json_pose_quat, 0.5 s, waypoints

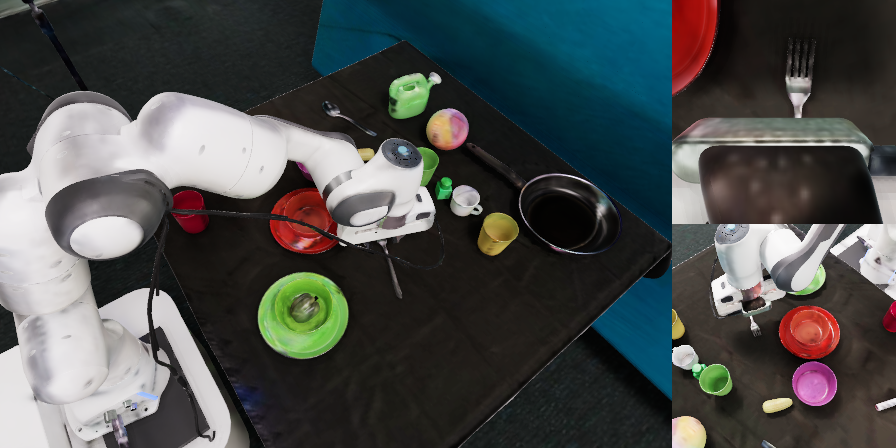R 583 -108 58, -1 0 -100, 93 -37 -1, 46. Camera 230 -435 860, 31 44 -84, 82 -57 0
{"arm": {"position": [0.583, -0.108, 0.058], "rotation": [0.004, -0.827, -0.563, 0.005], "gripper": 0.046}}

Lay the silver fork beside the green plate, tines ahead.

{"arm": {"position": [0.584, -0.130, 0.037], "rotation": [-0.002, -0.823, -0.568, 0.001]}}
